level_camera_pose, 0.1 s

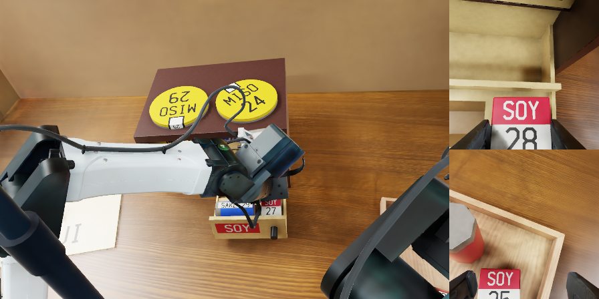R 305 604 374, 6 69 72, 98 -16 7, 56. L -15 605 493, 16 76 63, 99 -15 -8, 37. Camera 700, -12 71 70, 99 16 0
R576651344506569572598484507056 L496651373516576563599485492037

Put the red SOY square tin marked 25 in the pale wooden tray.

L497652374517576563598484492000
